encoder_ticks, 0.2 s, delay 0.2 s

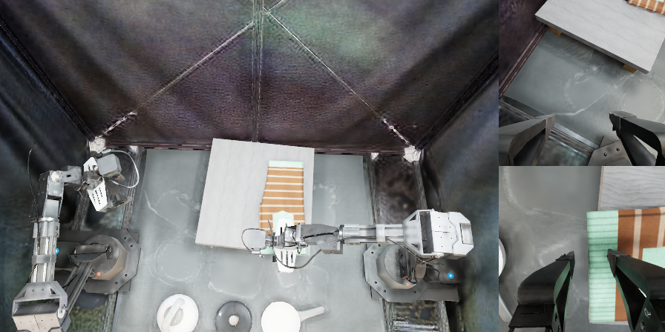R joints -4 2 24 1 50 -5, 22 -72 107, -1 26 -97, 100 1 0, 33. L joints 97 -49 42 -33 86 70, 164 369 245, 23 -53 -82, -90 -43 2, 60. Camera -211 2 1234, 42 1 -91, 3 -100 0
2002,2065,2316,2063,2619,1988,33,3151,1491,2524,1676,3021,2850,60

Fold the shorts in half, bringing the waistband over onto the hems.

2002,2066,2316,2063,2619,1988,0,3151,1491,2524,1676,3021,2850,61
